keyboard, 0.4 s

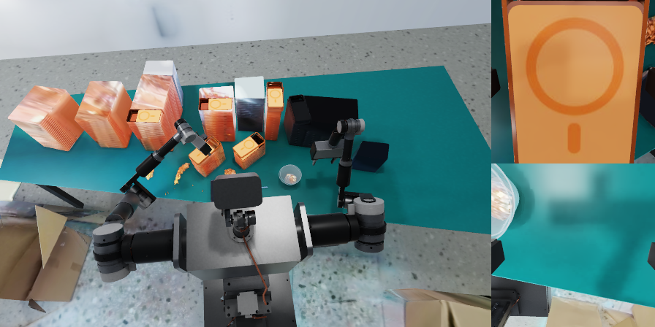R 347 1196 616, -1 100 -1, 100 1 10, 82. L -232 1221 711, 15 97 17, 73 1 -68, 82. Camera 1401, -1 89 46, 100 2 0

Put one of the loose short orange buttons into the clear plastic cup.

L> a2 r1 s1
